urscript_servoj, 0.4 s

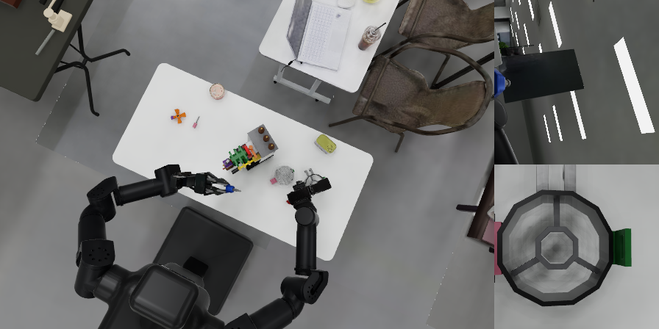R joints -46 -37 57 -67 -125 22 -68, 550 -306 61, 22 -16 -96, -65 -76 -2, 41. L joints -27 41 -65 -90 45 -49 -27, 397 9 327, 23 -87 43, -93 -33 -17, 21. Camera 423 -72 1383, 9 4 -100, 45 -89 0
servoj([-0.8115, -0.6500, 0.9935, -1.1689, -2.1862, 0.3826, -1.1921]) # right
rq_move(158) # right
servoj([-0.4630, 0.7151, -1.1389, -1.5640, 0.7926, -0.8535, -0.4708]) # left
rq_move(205) # left

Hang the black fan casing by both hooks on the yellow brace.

servoj([-0.6967, -0.8814, 0.9634, -1.6555, -2.0884, 0.3287, -1.1750]) # right
rq_move(184) # right
rq_move(231) # left
